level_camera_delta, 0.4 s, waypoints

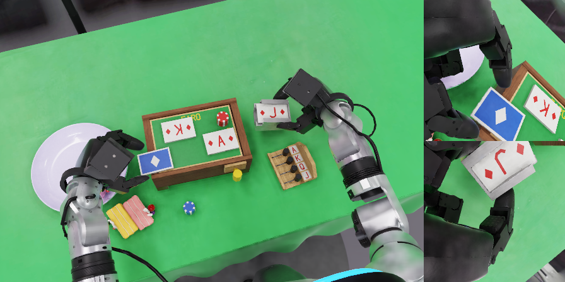R 144 690 367, -65 76 -5, -2 4 100, 53, tips 12 49 133, 10 112 129, -32 41 64. L -136 666 248, 76 63 17, 22 -1 -97, 55, tips 1 -52 124, 1 -117 133, -39 -44 57. Camera 771, 0 92 40, 100 0 0

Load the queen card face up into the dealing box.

R500500500500500500483t500500500i500500500 L500515499500496501507
